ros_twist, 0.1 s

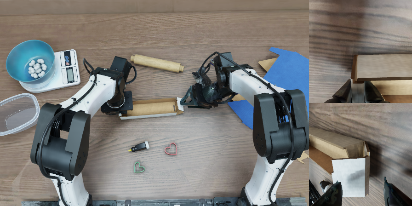R 346 -88 45, -6 71 -70, 5 -70 -71, 39. L 332 148 26, -1 0 -100, 7 -100 0, 8. Camera 26 22 900, 36 0 -93, -2 -100 -1

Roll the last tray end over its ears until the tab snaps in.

right_twist: {linear: {x: 0.000, y: 0.001, z: 0.010}, angular: {x: -0.01, y: -0.04, z: 0.00}}
right_gripper: {position: 0.039}
left_twist: {linear: {x: 0.000, y: 0.000, z: 0.000}, angular: {x: 0.00, y: 0.00, z: 0.00}}
left_gripper: {position: 0.000}
